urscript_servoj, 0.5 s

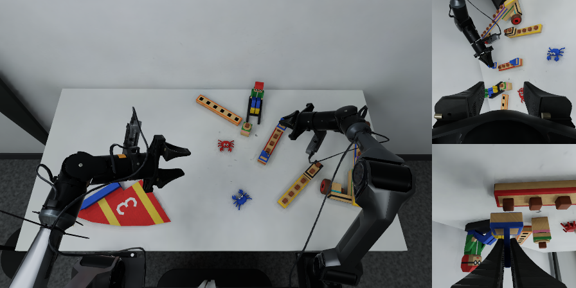R joints -9 118 -77 57 50 75, 461 -228 77, 38 59 -71, -85 53 -1, 5. L joints -6 62 -51 -62 64 -32, 230 92 282, 29 -81 -52, -58 28 -77, 53. Camera -4 14 884, 42 -1 -91, 1 -100 1
servoj([-0.1573, 2.0545, -1.3457, 0.9919, 0.8795, 1.3059]) # right
rq_move(242) # right
servoj([-0.0986, 1.0777, -0.8853, -1.0838, 1.1117, -0.5562]) # left
rq_move(121) # left

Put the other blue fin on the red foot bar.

servoj([-0.1717, 2.0905, -1.3547, 1.0312, 0.9261, 1.2263]) # right
rq_move(255) # right
rq_move(122) # left
